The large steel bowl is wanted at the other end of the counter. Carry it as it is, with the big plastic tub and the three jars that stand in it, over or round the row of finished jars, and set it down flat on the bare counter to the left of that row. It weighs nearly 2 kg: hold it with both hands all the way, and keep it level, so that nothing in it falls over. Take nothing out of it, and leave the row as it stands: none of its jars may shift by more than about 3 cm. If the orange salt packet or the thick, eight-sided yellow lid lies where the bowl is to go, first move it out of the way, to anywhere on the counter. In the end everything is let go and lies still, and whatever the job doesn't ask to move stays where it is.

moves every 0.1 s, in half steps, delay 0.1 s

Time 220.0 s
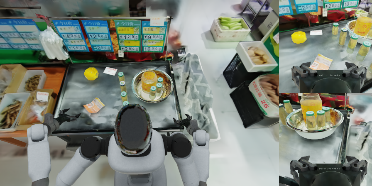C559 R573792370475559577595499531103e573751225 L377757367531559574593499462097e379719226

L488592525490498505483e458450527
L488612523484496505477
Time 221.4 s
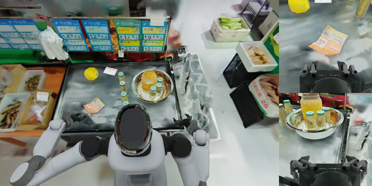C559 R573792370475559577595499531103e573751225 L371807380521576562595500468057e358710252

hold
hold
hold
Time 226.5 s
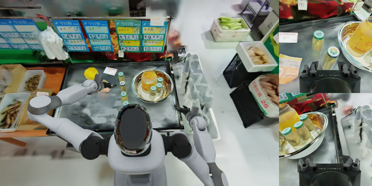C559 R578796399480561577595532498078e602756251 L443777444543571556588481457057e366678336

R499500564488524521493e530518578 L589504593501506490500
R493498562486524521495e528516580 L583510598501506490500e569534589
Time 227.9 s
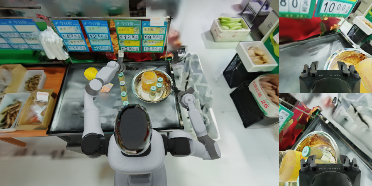C559 R568785430485565574566563458069e607765293 L486787493560562550578466448057e418705375

R509520485492502497500 L498506498
R509520485492502497500 L498506498
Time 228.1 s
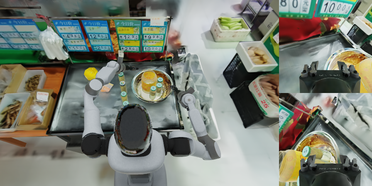C559 R568785430486566574566562457069e607764293 L486787493560562550578466448057e418705375

R503514488
R503508492
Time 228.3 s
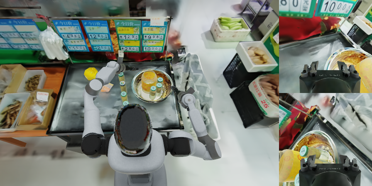C559 R569787429486567573566561456069e608764292 L486788493560562550578466448057e418705375

R502506496
hold
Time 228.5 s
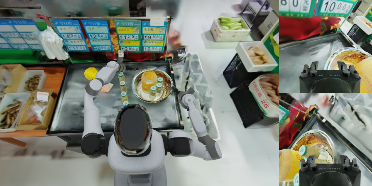C559 R569787429486568572566561456069e608764292 L486788493560562550578466448057e418705375

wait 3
R500518502 L500516494
R498536506 L503534488
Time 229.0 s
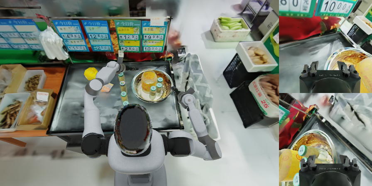C559 R569788429486568572567560456069e607764292 L487788493561562550578466448057e418706375

R495556508 L503552482
R495566510e502498496 L502558480
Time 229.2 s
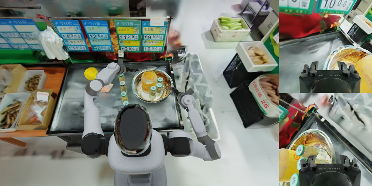C559 R569793430486568573567560456069e607765291 L487793491561562550578466448057e417708375

R491562509e504498502 L503556482
R491556509498498500500 L505552486
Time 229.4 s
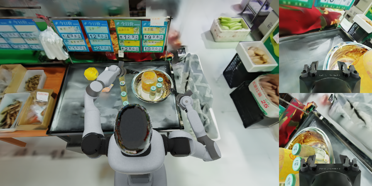C559 R568800431486568572566560456069e607765291 L488799489561562550578465448057e418710375

R483542515 L507544490
R481534515 L509538493
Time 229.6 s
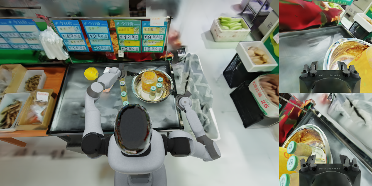C559 R567803432486568572567560456069e606765292 L488803488561562550578465448057e418712375

R481524513 L506530496
R483522511 L504528496e516508501
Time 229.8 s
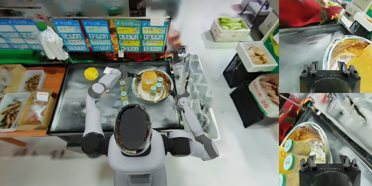C559 R565807433486568572567560456069e604767293 L490807487561562549578465448057e420715375

R489512507500500500460 L500516500500498502460e512500503
R494504504500500500460 L498506500500500502460
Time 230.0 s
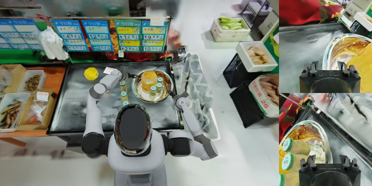C559 R563809434485568572567560456057e604768294 L490809486560562550578465448045e421715375

R500498504502500500460 L498500502500500500460
R500500502502500500461 L500498502500500500474
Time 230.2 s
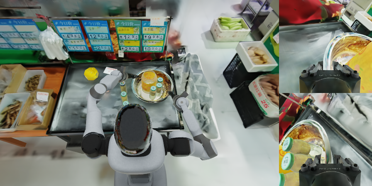C559 R563809434486568572567560456027e603768294 L490809487560563550579465449021e421715375

R500500502500500500473 L502498500500500500480
R500500502500500500482 L502498500500500500480
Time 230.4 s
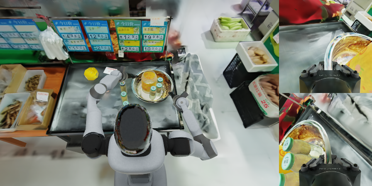C559 R563809434486568572567560456018e603768294 L490809487560563550579465449021e421715375

R500500502500500500482 L502498500500500500480
R500500500500500500482
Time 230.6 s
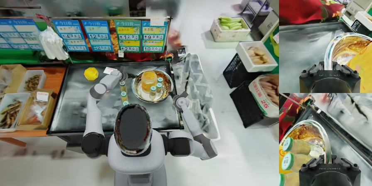C559 R563809434486568572567560456018e603768294 L490809487560563550579465449021e421715375

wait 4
R500488500 L502486500
R500474500 L502474500
R498456502 L500458502
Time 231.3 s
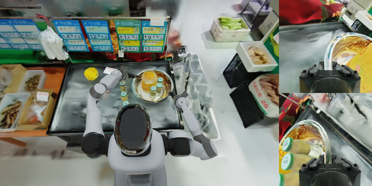C559 R564809433486569571567559455019e604768294 L490808486560564549579466449021e420713375

R497438508 L500446506
R499430514506500500490 L501442510
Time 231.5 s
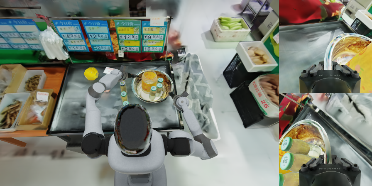C559 R563807432486570570567559454019e604767295 L490806485559564549579466449021e419711375

R501436512508500501490 L501450508
R499454512508500501490 L502468506
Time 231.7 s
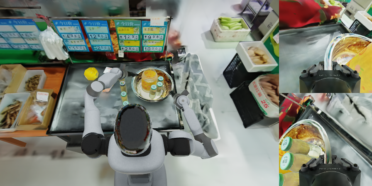C559 R563802433486570570567559454019e604767296 L490801486559564549579466449021e417708375

R501466510e512490505 L502482506
R501474510e510490505 L502488506
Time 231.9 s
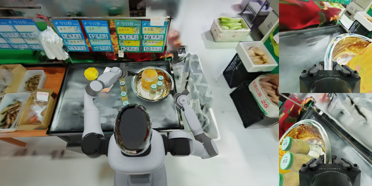C559 R563801432486570570566559454019e605766296 L490800486559564549579466449021e417707375

R501474512 L500488506
R499474512 L500488506
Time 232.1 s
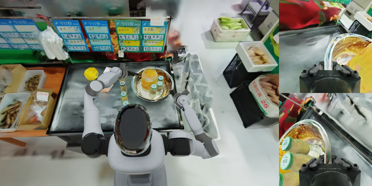C559 R563801432486570570567559454019e606766296 L490800486559564549579466449021e417707375

R499474512 L502488506
R499478508 L502490506
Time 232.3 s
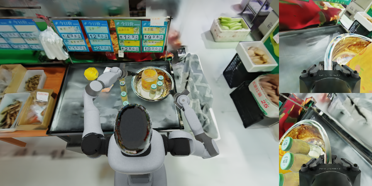C559 R563800433486569571567559455019e606766296 L490799486560563549579466449021e417707375

R500484506 L500494504
R500490504
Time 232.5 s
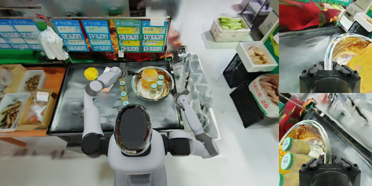C559 R564799434486568572567560456019e606766296 L490798487560563549579465449021e417707375

R498494502
R498496502
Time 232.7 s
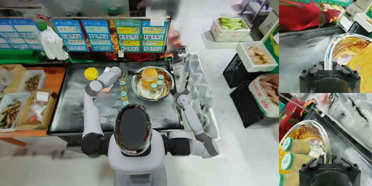C559 R564799434486568572566560456018e606766296 L490798487560563550579465449021e417707375

hold
hold
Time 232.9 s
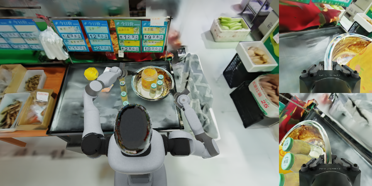C559 R564798434486568572566560456018e606766296 L490798487560563550579465449021e416707375

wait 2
R500480500 L502480500
R500462500 L502462500
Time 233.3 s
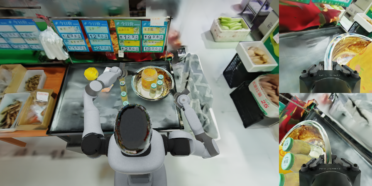C559 R563797434486568572566560456018e606765297 L489797487560563550579465449021e416705375

R500434502 L500434500
R498418502 L496418498
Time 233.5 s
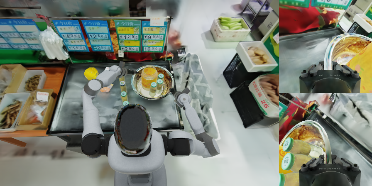C559 R563791434486568572566561456018e607764298 L489791487560563550579466449021e414701374

R490406501500496498490 L486408493500496500490
R484404499 L479406486
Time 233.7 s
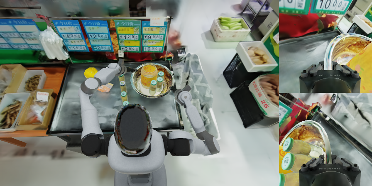C559 R562781434485568571566561456018e608763302 L488782486559563550579466450021e410695373

R470412496500492498490 L462412475500494500490
R462420495502490500490e521466544 L448418470500492500490
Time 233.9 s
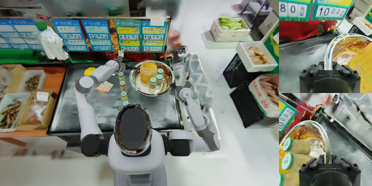C559 R560774434484568571567560457018e609761306 L485775485559563551580466451021e406690371

R451436490500488498490e521464542 L435436459500490500490
R445450488498488496490 L425448452500488500490
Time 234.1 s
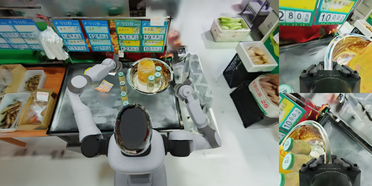C559 R554764433480568571569561461018e610758311 L477764481556563554582466454021e396682365

R433468487498486498490 L414464445500486500490
R429478487500486500490e505476536 L410474443500486500490
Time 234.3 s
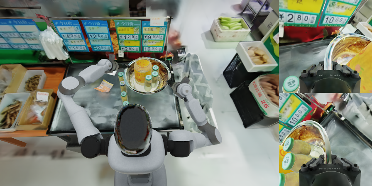C559 R547759432477568570571561464018e611756316 L468760476554562557584466458021e388678358

R425492484498484500490e510472533 L406488439498486500490
R425498484498484496490 L404494437500486500490
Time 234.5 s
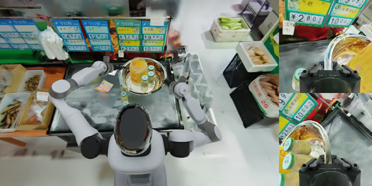C559 R539757430473567569572561468018e610754319 L457758470551563559586466463021e379676351

R421504486498484498490 L403498435500484500490
R419508486498484498490e489492535 L403502435500484500490
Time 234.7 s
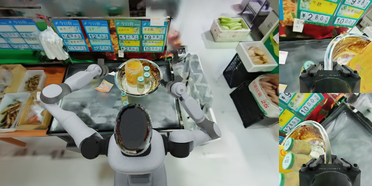C559 R530757428469567567574561473018e609754323 L447758463547563562588466468021e371676342

R419510486498484498490e491486537 L405502435500484500490
R419508486498484498490 L405500435500484500490
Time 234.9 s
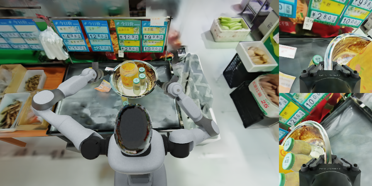C559 R522757427465568565576561477018e608753327 L436758457543562565590466473021e364678332

R415508488498484500490 L403500435500484500490
R415510488498484498490e475496544 L403502435500484500490
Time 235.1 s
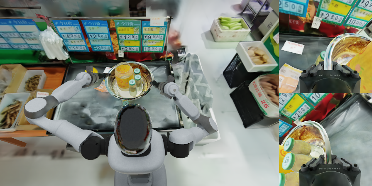C559 R515757426462567564577561481018e606753331 L428758452540562567591466477021e359680324

R415510488498482498490e476488546 L405502433498484500490
R415510490498482498490 L405502433498482500490
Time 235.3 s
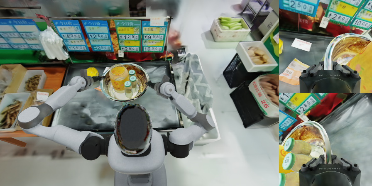C559 R503757424457567560578561487018e602753336 L415758443535563569593465484021e353687310

R412510491498484498490 L405500433500482500490
R411510489498484498490 L405500433500484500490
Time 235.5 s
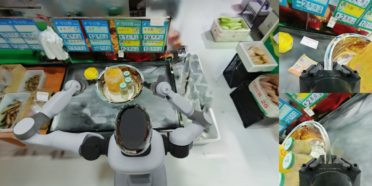C559 R494757422454567558579561492018e597753341 L404758436530563571593465491021e350697298

R409510489498484498490e462486549 L407498435500484500490
R408510491498484498490e462478551 L407496435502482500490
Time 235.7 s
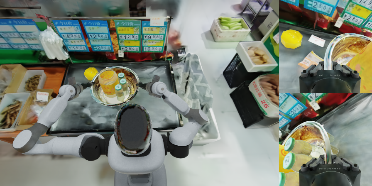C559 R484757421450567554579561497017e593752346 L394759429526563573594466496021e350708286

R408508493498484498490 L407494435502482500490
R404510491498484498490 L405494433502482500490
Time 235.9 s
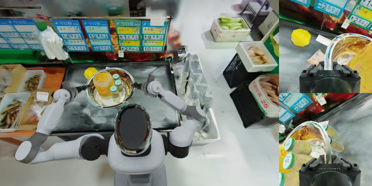C559 R474757420447567551579561502018e588751351 L384759422521563575594465503021e351713276

R401510489498482498490 L405494433502484502490
R401512487498482498490e441484544 L405498431500484502490e520474417
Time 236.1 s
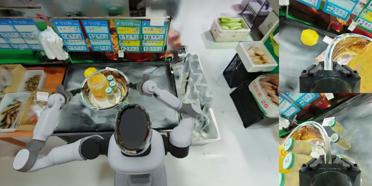C559 R464756418444567548579561507018e582750356 L373759414517563576593465508021e353712267

R399514488498484498490e443478542 L405500431500482500490
R399516488498484498490 L407502431500482500490
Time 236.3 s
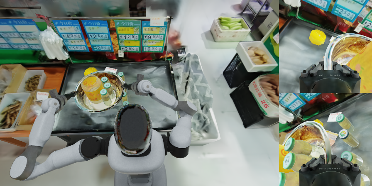C559 R456756417441567545578561511018e577749359 L366758409513563577593466513021e355711260

R399524488498484498490 L409512433500484500490e527474436
R401530489498484498490 L411516435500484500490e524466444
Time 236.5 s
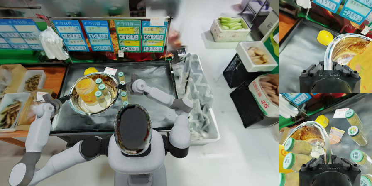C559 R443757415438567541577561517018e569748363 L353759400507562578592465520021e358708252

R407546489498484498490e442488522 L418534438498484500490
R413558489498486498490e448488518 L424544440498486500490
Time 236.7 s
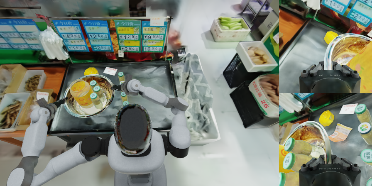C559 R435760414436567538576561520017e564747365 L346761395503562578591466524021e360707248

R430578491498490496490 L441566451498488500490
R444592492498492496490 L453582460498490500490e507486488
